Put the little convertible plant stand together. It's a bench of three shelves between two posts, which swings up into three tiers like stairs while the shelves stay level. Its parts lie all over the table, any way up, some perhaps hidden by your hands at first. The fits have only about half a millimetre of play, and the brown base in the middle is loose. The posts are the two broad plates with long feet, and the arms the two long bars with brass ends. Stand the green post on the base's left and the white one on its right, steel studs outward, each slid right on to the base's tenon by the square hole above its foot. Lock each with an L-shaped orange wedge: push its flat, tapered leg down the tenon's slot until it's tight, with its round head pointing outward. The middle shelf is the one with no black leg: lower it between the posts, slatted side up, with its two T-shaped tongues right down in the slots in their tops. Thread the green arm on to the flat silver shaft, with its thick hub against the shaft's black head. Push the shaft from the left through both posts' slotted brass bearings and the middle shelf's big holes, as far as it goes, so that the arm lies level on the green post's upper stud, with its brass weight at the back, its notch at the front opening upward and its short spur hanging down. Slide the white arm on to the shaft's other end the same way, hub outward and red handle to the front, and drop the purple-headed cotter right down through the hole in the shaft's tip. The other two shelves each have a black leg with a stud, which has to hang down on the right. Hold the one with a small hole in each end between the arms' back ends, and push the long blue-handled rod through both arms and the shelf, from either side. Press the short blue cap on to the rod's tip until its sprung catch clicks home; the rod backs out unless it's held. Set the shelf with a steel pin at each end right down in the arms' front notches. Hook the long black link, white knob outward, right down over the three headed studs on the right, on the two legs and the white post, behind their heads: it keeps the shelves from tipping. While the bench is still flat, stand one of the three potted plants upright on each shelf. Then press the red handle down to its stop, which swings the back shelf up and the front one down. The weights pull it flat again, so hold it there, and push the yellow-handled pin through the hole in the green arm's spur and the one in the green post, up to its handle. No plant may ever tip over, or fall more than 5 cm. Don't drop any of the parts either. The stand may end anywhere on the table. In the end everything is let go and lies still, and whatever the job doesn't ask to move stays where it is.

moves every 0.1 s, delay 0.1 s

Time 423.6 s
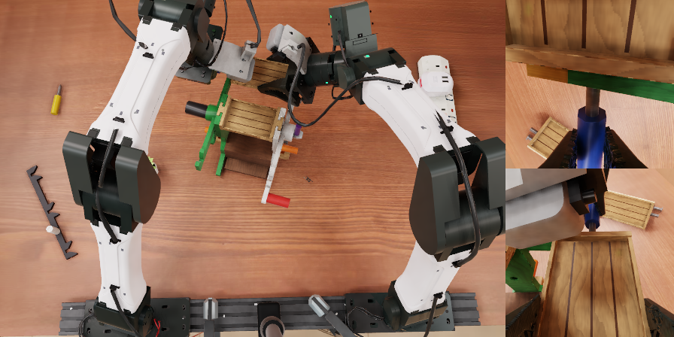C573 R501680353417553519525504597062 L475684359509597524475526407014

L517500495499502498490
L517499496500502498490
L516499496500502497490
L514499496
L512500497
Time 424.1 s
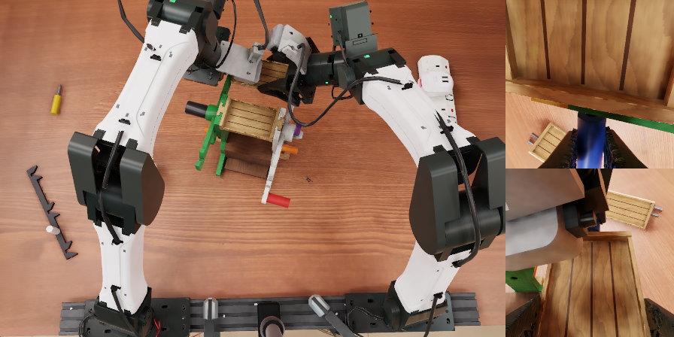C573 R501680353417553519525504597062 L478684358509597525475526407014

L511500497
L508500498500501498490
L506500498500501499490
L504500499500500500490
L501500500
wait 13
R500500500500500500519 L501500500500500500531
R500500500500500500519 L501500500500500500531
R500500500500500500516 L501500500500500500522
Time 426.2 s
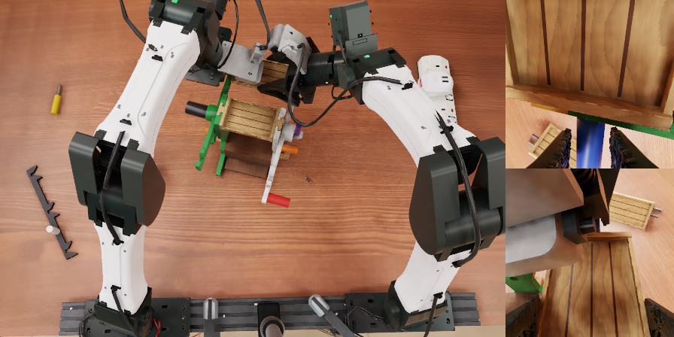C573 R500680353417552519525503597079 L479684358509597525475526407044

hold
L498500501
L498500501
R500493498501500500500 L495497504501499500500
R500485497503499501500 L492494506502499499500
R508479494503499501500 L491484504502498499500
R516475492503500501500 L489476501501497499500
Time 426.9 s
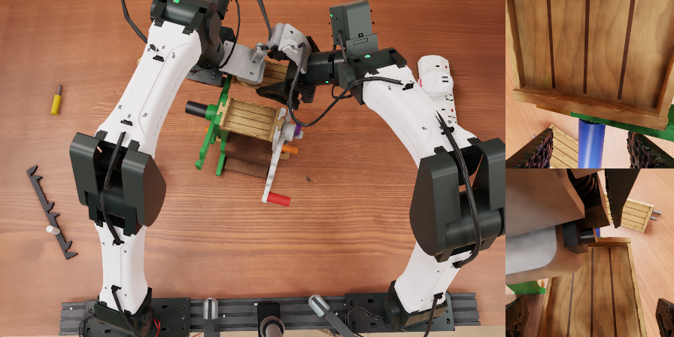C573 R501678352417552519525504597079 L479683358509597524475526407044

R528468488504500501500 L477468497500490498500
R538464484503501501500 L467467495499484496500
R536464480503501501500 L463479494497481495500
R530465479504501502500 L466486495498480495500
R521472480504500501500 L473492494498483495500
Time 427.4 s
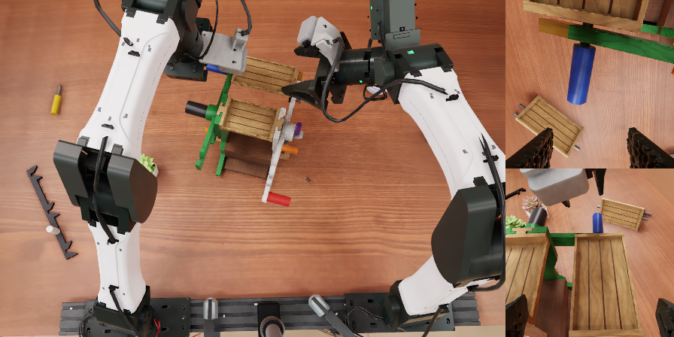C573 R514664346417551523528503596079 L468675356506598521492521403044

R520476478502501501500 L475496492497483495500
R521478477501502501500 L473501489495482495500
R520480478 L474503489495483495500
R519478478501502501500 L475504489496483495500
R518477479501502501500 L476503488496483495500
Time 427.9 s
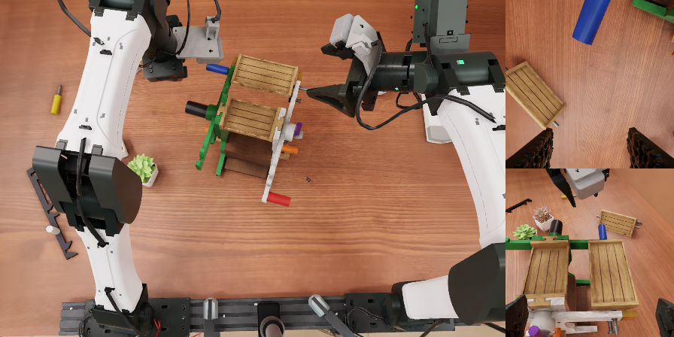C573 R523651336417549527532501595079 L457676353506598518516516403044

R519472480502503501500 L476501489497483495500
R521474476502503502500 L475501490497482495500
R522476472502504502500 L474502488497481495500
R519482474502503502500 L477502489497483495500
R516497472502503502500 L477502488497482495500
